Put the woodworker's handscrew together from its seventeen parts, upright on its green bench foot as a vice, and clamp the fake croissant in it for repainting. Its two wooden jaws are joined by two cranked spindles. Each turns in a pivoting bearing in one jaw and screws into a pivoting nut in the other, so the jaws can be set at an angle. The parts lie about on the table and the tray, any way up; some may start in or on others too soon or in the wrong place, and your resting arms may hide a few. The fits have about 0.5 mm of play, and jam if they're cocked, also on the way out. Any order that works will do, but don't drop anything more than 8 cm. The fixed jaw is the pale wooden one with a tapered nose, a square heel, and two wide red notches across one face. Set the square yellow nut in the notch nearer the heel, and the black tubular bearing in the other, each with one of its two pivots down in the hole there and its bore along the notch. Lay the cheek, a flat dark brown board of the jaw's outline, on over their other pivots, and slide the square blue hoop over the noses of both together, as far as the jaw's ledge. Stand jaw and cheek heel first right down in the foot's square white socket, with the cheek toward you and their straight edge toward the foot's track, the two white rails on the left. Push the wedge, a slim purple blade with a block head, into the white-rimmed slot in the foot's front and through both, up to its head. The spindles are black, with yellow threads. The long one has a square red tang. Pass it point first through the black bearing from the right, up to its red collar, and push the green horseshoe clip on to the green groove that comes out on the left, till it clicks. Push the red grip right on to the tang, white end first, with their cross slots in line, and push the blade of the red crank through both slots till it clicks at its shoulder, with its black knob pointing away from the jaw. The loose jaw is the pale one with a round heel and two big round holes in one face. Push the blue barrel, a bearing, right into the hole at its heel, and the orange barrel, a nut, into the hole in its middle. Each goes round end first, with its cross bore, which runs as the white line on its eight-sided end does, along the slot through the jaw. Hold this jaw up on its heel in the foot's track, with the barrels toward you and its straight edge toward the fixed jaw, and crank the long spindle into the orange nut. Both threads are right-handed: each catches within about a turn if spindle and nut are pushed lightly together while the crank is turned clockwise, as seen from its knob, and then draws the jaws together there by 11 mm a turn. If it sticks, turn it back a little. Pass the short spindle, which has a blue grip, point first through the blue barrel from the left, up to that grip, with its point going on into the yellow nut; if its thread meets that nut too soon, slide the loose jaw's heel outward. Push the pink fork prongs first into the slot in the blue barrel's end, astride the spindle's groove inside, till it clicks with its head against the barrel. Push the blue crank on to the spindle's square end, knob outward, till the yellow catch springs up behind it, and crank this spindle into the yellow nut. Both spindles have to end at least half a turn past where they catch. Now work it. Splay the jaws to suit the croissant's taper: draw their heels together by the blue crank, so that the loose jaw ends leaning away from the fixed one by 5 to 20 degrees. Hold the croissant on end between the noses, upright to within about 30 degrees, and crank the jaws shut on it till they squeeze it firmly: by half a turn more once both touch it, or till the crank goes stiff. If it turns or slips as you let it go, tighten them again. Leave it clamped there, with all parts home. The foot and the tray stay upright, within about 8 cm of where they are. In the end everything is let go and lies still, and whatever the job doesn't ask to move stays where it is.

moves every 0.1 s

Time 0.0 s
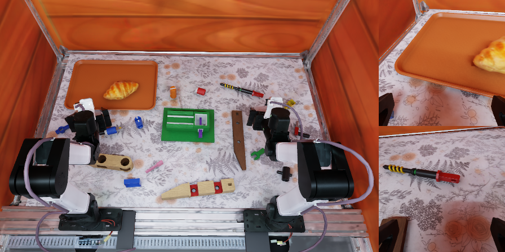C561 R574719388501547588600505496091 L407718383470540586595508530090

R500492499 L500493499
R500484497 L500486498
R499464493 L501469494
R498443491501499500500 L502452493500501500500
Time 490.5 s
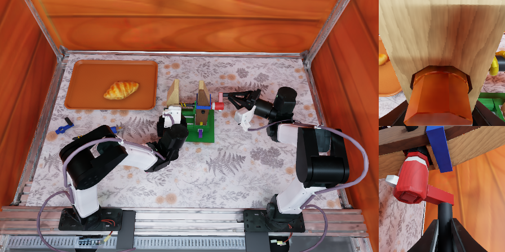C561 R536694387413512549500403523014 L488710379502525597600500498042

R503516506497501500490 L498499498
R503512505 L498499499
R503509502 L499499498
R502506500
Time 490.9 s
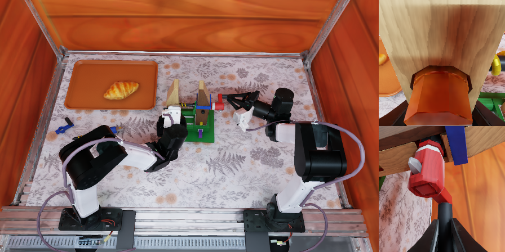C561 R537699388414514549500404527014 L488710379502525597600500498042

R502506499501499500490
R502507499
R502508498501499500490
R502508497
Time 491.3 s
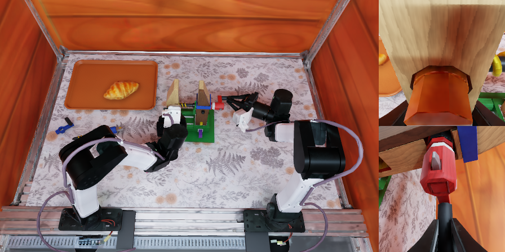C561 R537702388414515549500405530014 L488710379502525597600500498042

R501507497
R501506497503498500490
R501505498503498500490
R501505498503499500490
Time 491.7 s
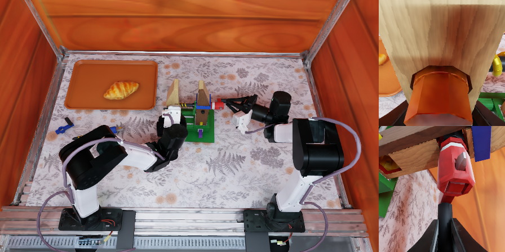C561 R536705387414516548500405532014 L488710379502525597600500498042

R501504498504499500490
R501504496504499500490
R501504496504499500490
R501506495504499500490 L500499498
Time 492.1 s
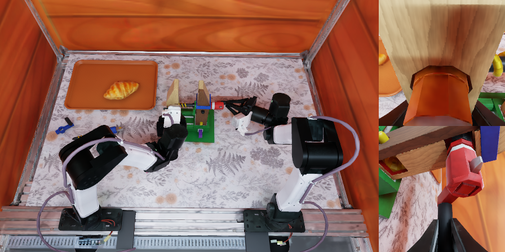C561 R536707386413516547500405532014 L488710379502525597600500498042

R501506494504498500490
R501507494503498500490
R501507494503499500490 L500499499
R500508493503499500490
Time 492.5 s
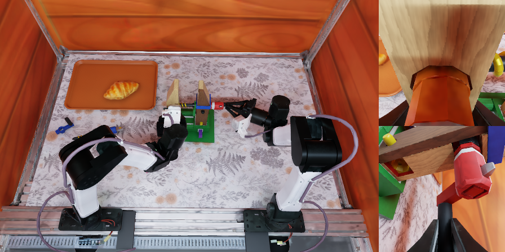C561 R536708385413515547500405531014 L488710379502525597600500498042

R500509493
R500508492
R500507490502498500490 L501499498
R500506488 L501499498
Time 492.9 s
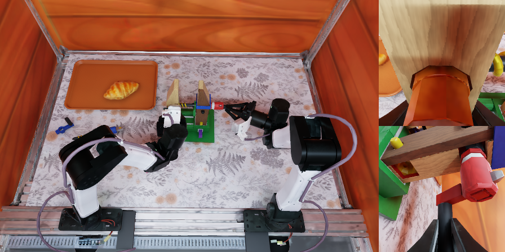C561 R536709383413514547500404529014 L488710379502525597600500498042

R499505488
R499504487503498500490
R499503486503498500490
R499502486503498500490
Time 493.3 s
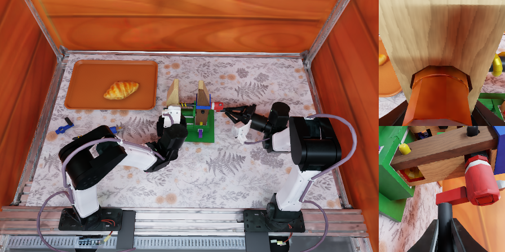C561 R536710381413513547500404528014 L488710379502525597600500498042

R499501486503497500490
R499500486502497500490
R498499485502497500490
R498498484501497500490 L501501499
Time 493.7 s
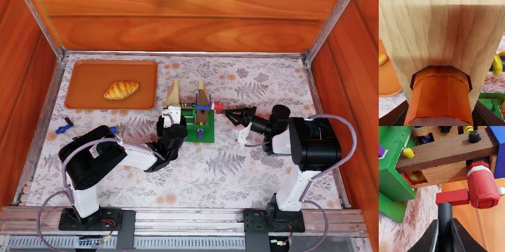C561 R536710379413513547500403526014 L488710379502525597600500498042

R498497483501497500490
R498497482501497500490
R497497482501497501490
R497497483502497501490
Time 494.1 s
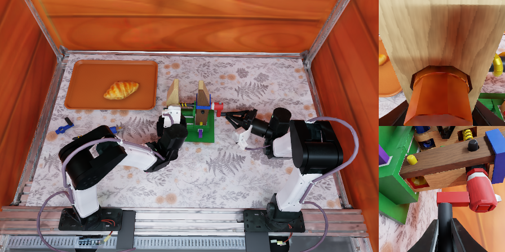C561 R536710376413512547500403526014 L488710379502525597600500498042

R497495484502497500490
R498494485501497500490
R498492484501497500490
R498492485501497500490 L502501499
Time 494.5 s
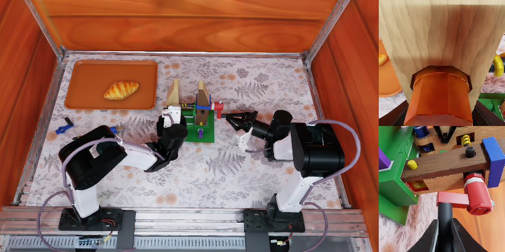C561 R536709373413512547500403525014 L488710379502525597600500498042

R498491485501497500490 L502500499
R498490485501497500490 L502501499
R497490485502497500490 L502501499
R497490486502497500490 L502501499
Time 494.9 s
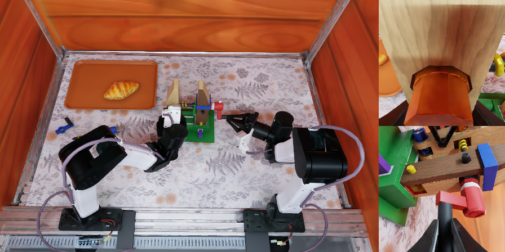C561 R536707371413512548500403525014 L488710379502525597600500498042

R500500500500500500490 L500500500
R500500500
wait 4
R500500500
R500500500500500500490
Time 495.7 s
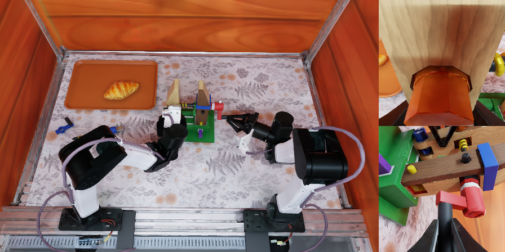C561 R536708371413512548500403526014 L488710379503525597600500497042

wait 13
R499498496501499500490 L501500500
R497496493502497500490
R496495490502496501490
R497491490503496500490 L502500500
R497487490504496500490
R498484490504497500490
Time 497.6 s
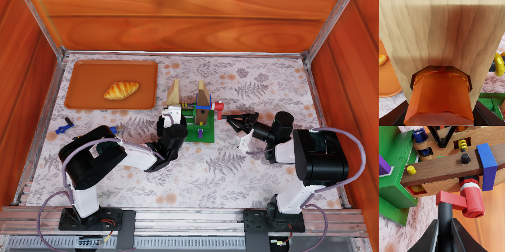C561 R536707371413513548500404526014 L488710379503525597600500497042

R497481490505497500490 L502500500
R498478491507497500490 L502500500
R498475492509496500490 L502500500
R497472492510496500490 L503500500
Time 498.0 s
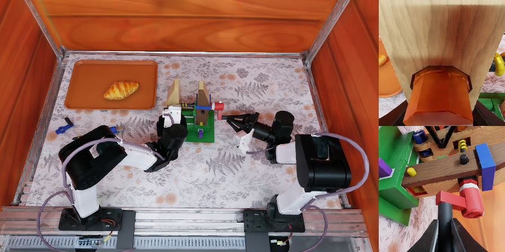C561 R536707370414515549500404530014 L488710379503525597600500497042

R497470492512495500490 L503500500
R497467494513496500490 L502500501
R497464495514496501490 L502500501
R498466498512497500490 L502500501
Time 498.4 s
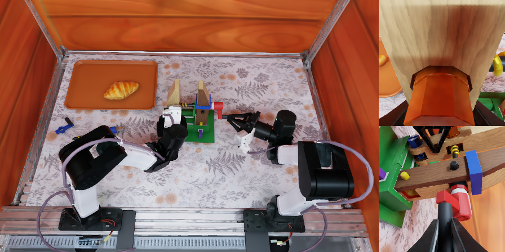C561 R536702369413514548500404528014 L488710379503525597600501497042

R499469501511498500490 L502500501
R499468503511498500490 L502500501
R499467505511499500490 L503500501
R499466505511499500490 L503500501
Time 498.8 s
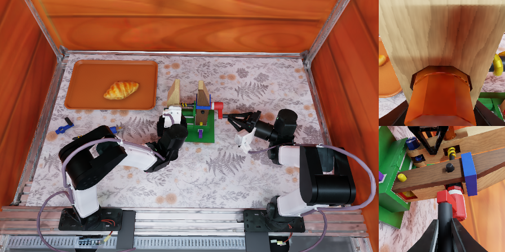C561 R536701368413514548500404529014 L488710379503525597600501497042

R500464509511499500490 L503500501
R501464513512500500490 L503500501
R501463516512500500490 L503500501
R501461519513500499490 L503500501
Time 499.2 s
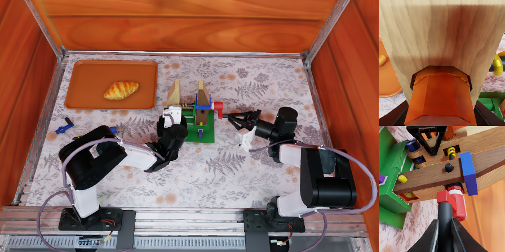C561 R536701369413516546500406533014 L488710379503525597600501497042

R502459522514501499490 L503500501
R502459521516502499490 L503500501
R503458524518503499490 L503500501
R503457527520503498490 L503500501
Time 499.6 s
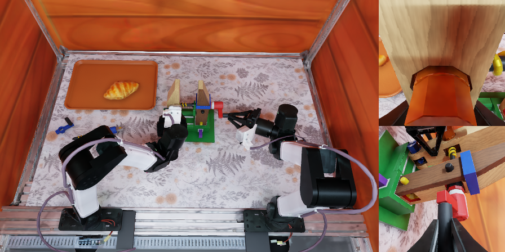C561 R536701369412518545501407538014 L488710379503525597600501497042

R503456531520503498490 L503500501
R504455534521504498490 L503500501
R504455537522504498490 L504500501
R505454538523505498490 L504500501
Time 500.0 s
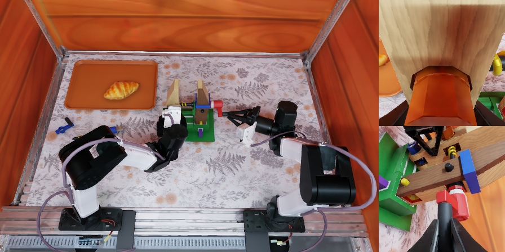C561 R536701370411519542501409541014 L488710379502525597600500498042

R500500500500500500490 L500500500
R500500500500500500490 L500500500
hold
R501498502
R501498502
R501498501
R500499500500500500490
R500500500
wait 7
L500500500
hold
hold
hold
hold
hold
R500504498506500499490 L501500500500499500490
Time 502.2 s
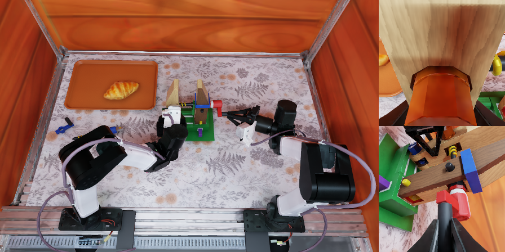C561 R536701371411519541501410543014 L488709379501525597600500499042

R500509496511500499490 L503500500
R501513501516501498490 L505500500500498500490
R502514508519501498490 L506500500500497500490
R502513514516501498490 L507500500500496500490
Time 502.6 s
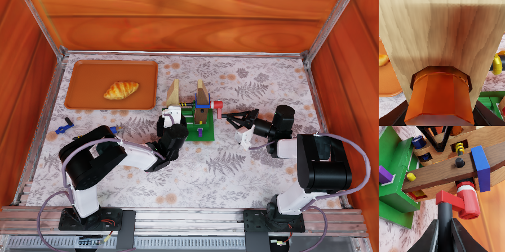C561 R536706372411516543500406534014 L488709379501525597600501499042

R502509516514501498490 L508500500500496500490
R501504515511501498490 L508500500500496499490
R501502514509501498490 L507502501
R500502513507500499490 L506503502
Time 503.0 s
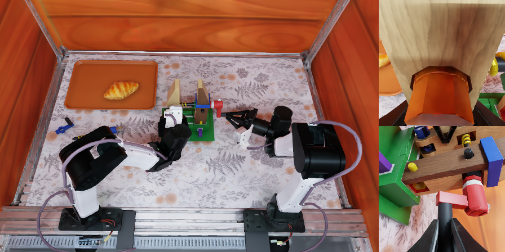C561 R536709375411513544500404529014 L488709379498525597600501501042

R501501514507500499490 L506504502
R501501514506500499490 L506504502
R501500513505501499490 L506504502
R499499507505500499490 L506504502
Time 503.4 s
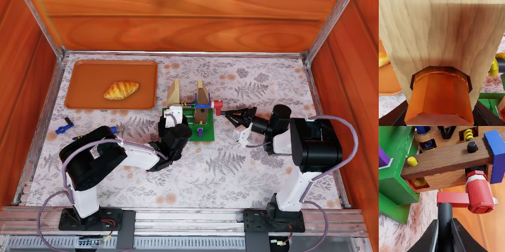C561 R536710377411512544500404527014 L488709379498525597600501502042

R498498502505499499490 L506503502
R499497501504499499490 L506503502
R500497501504499499490 L507503502
R500497501504499499490 L507503502
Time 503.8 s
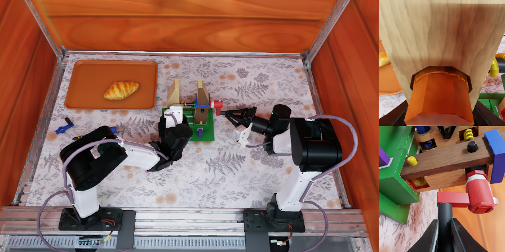C561 R536710377411512544500404527014 L488709379496525597600501504042

R500497501504499499490 L506503502
R499497501504499499490 L506503502
R499497501504499499490 L506502501
R499497501504499499490 L505502501
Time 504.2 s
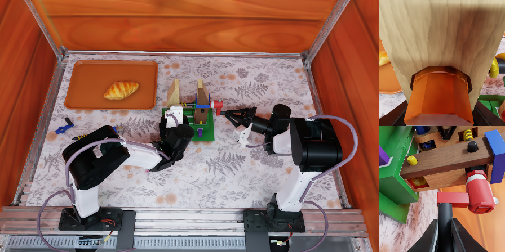C561 R536710378411512544499403526014 L488709379495525597600500506042

R499498501503499500490 L505501501
R499498501 L505501501
R499498501 L505501501
R499498500 L505500501500503500490
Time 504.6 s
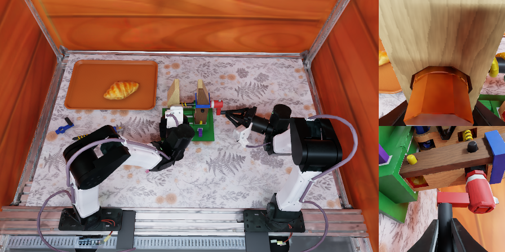C561 R536710378411512544499403524014 L488709379494525597600500506042

L504500500500503500490
L504500500500503500490
L505500500500503500490
R499498497 L505500500
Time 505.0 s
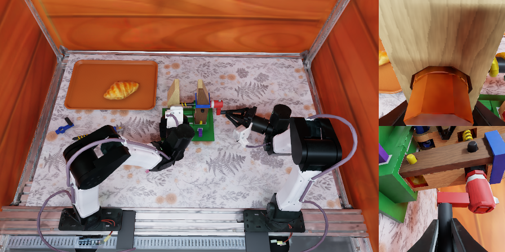C561 R536710378411512544499403524014 L488709379494525597600500506042

R498498494500497501490 L505499500
R498498491500496501490 L505499500
R497498488499495501490 L505499500500503501490
R497498488499496501490 L505499500
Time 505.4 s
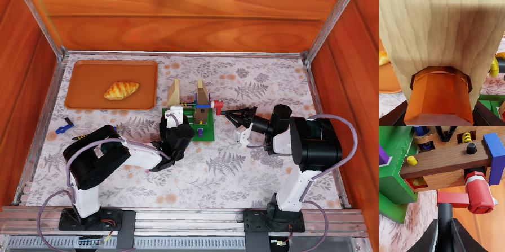C561 R536710377410511543499403523014 L488709379494525597600500506042

R497497487499496501490 L505499500
R497495486499497501490 L505499500
R497493483499497501490 L505499500
R498492482500497501490 L505499500
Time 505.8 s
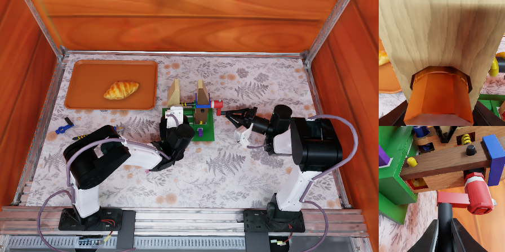C561 R536709377410511543499403523014 L488709379494525597600501506042

R498490480500497501490 L505499500499502501490
R497489481500497501490 L506499500
R497489480500497501490 L506498500
R497490482500497501490 L505498500
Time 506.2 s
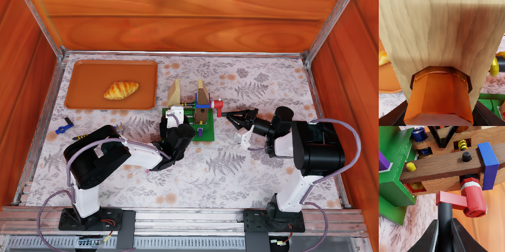C561 R536708374410510543499403522014 L488710379494525597600502506042

R497489485500497501490 L505498500
R497488487500497501490 L506498499
R497486487500497501490 L506498499
R497484488500497501490 L506498500
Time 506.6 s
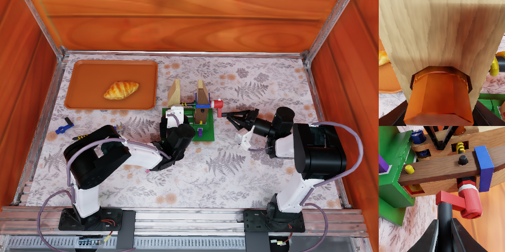C561 R536706373410511543499403523014 L488710379494525597600502506042

R497482489501497501490 L506498500
R497481490503497500490 L506498499
R498479490504497500490 L506497499
R498477491505498500490 L506497500
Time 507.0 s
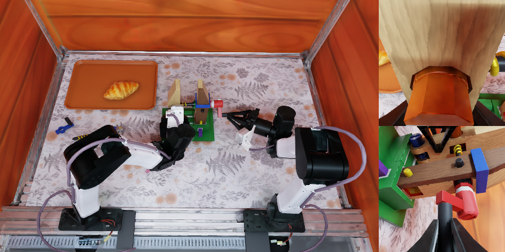C561 R536705372410512542499403525014 L488710379494525597600502506042

R498476492506498500490 L506497499
R498477493507498500490 L506497499
R498476495507498500490 L506497499
R498476497507499500490 L506497499
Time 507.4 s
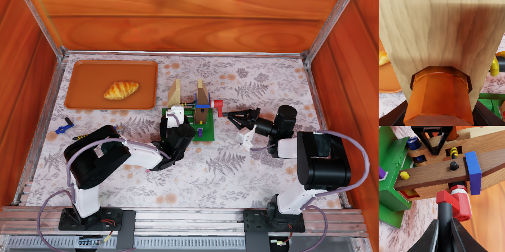C561 R536703371410511542500403526014 L488710379494525597600502506042

R498475498507499500490 L506497499
R499473499508499500490 L506497499
R499472500508500500490 L506497499
R499471502508500500490 L506497499
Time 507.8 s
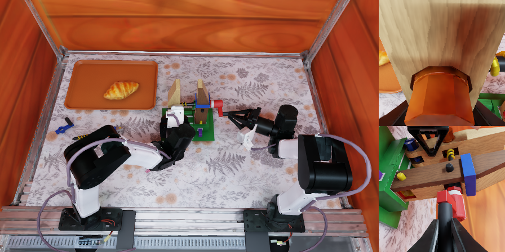C561 R537701371410511542500403524014 L488710379494525597600502506042

R499471503508500500490 L506497499
R499472504507500500490 L506497499
R499475504505500500490 L506498499
R499479505503501500490 L506498499
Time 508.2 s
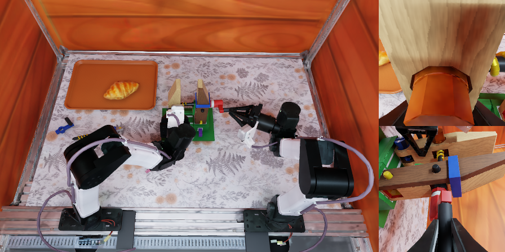C561 R537695373410508543499402518014 L489710379494525597600502505042

R500482506 L505498499
R500489505497501500490 L504499499
R500490505497502500490 L504498499
R500490506497502500490 L504498499
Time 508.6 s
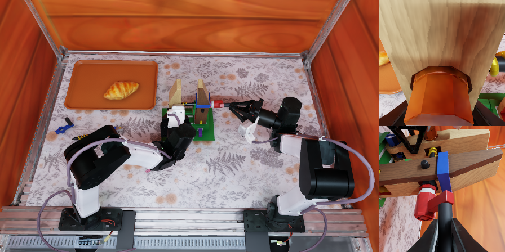C561 R537692375410508542499401517014 L489709379494526597600502505042

R500491506497503500490 L504499499
R501491507497503499490 L504499499
R501493508497503499490 L504498499
R501493509497503499490 L504498499
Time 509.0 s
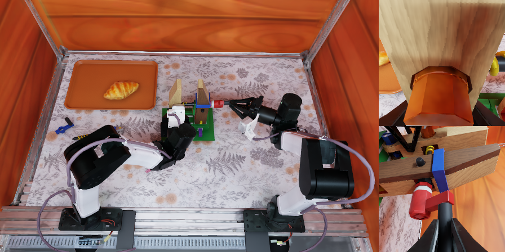C561 R536691377410509542499402519014 L489710379494526596600503505042

R501494510498504500490 L504498499
R502495511498504500490 L504498499
R502495513499504499490 L504498499
R502495515498504499490 L504498499
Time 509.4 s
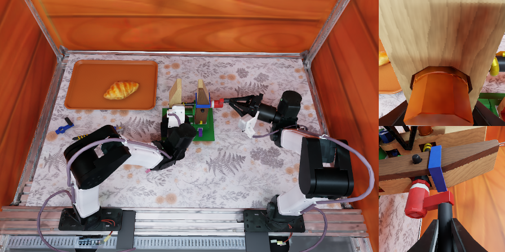C561 R536690378410509542499402520014 L489710379494526596600503505042

R502496515498505499490 L504498499
R503497513499505500490 L504498499
R503498514499505500490 L504498499
R503499515499505499490 L504498499
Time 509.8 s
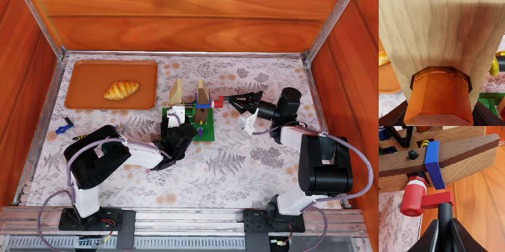C561 R536690380409510541499402520014 L489710379494526596600503505042

R503500516499505499490 L504498499
R503502515499505500490 L503498499
R503503516498505500490 L504498499
R503503516498505499490 L503498499
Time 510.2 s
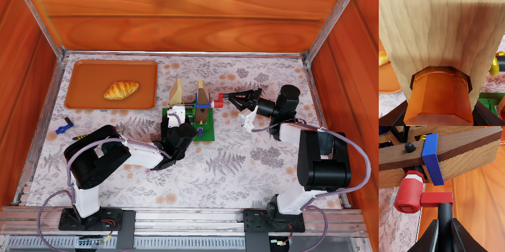C561 R536690383409509541499402519014 L489710379495526596600503505042

R504504516497505500490 L503498499
R504504514497506500490 L503498499
R504506513497506500490 L503498499
R504508512497505499490 L503498499
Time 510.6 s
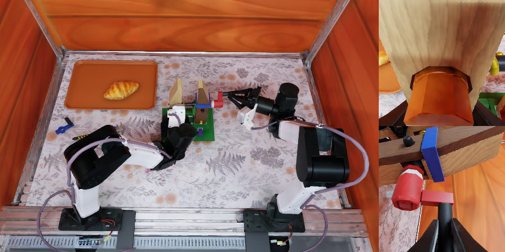C561 R536691385409509541499402519014 L490710379495526596600503505042

R504510513497505499490 L503498499
R504512512496505499490 L503498499
R504514511496505499490 L503498499
R504515511495505499490 L503498499
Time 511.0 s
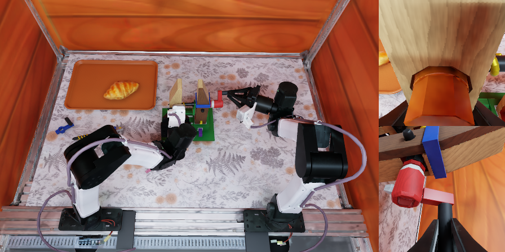C561 R535692387409509541499402519014 L490710379495526596600503505042

R504517511495505500490 L503498499
R504518510494505499490 L503498499
R504517509494505499490 L503498499
R504518506494505499490 L503498499
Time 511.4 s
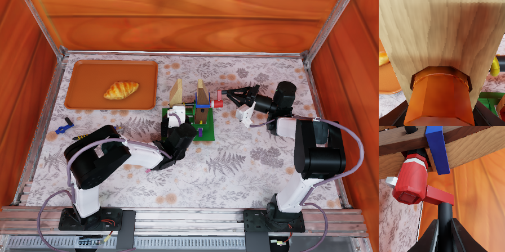C561 R535693389409509541499402519014 L490710379495526596600503505042

R504520505493505499490 L503498499
R504523504493505499490 L503498499
R504525503492505499490 L504498499
R504527502491505499490 L504498499
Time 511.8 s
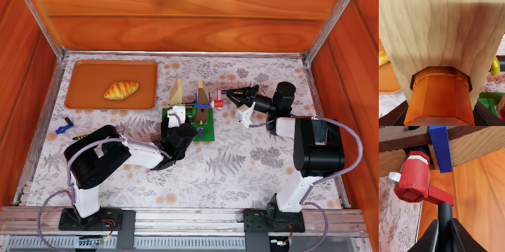C561 R535694389409508541499402518014 L490710379495526596600503505042

R504529501490504499490 L504498499
R504531500489504500490 L503498499
R504532499489504500490 L504498499
R503530497489503500490 L504498499
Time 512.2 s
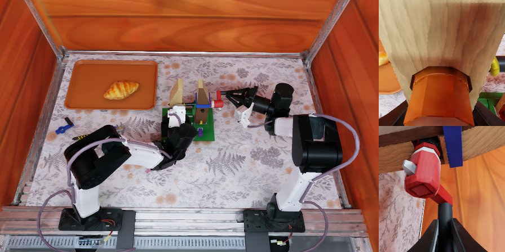C561 R535697391410509542499402519014 L490709379495526596600503504042

R502528495490502500490 L503499499
R502526494490502500490 L503499499
R502528492490502500490 L503499499
R502528490490502500490 L503499499
